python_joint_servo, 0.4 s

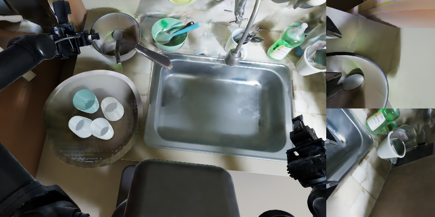R joints 48 -39 -38 -146 -99 21 -65, 331 -436 289, 69 -37 -62, -63 -73 -26, 54. L joints 89 125 64 -71 125 23 12, 625 378 207, 63 -13 -76, 10 -96 25, 54. Camera 138 31 985, 27 2 -96, 12 -99 2
right.servo_j([0.830, -0.689, -0.671, -2.551, -1.725, 0.370, -1.132])
right.gripper.move(0.054)
left.servo_j([1.550, 2.177, 1.117, -1.236, 2.186, 0.399, 0.208])
left.gripper.move(0.054)

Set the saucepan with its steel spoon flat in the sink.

left.servo_j([1.594, 2.249, 1.112, -1.129, 2.193, 0.390, 0.164])
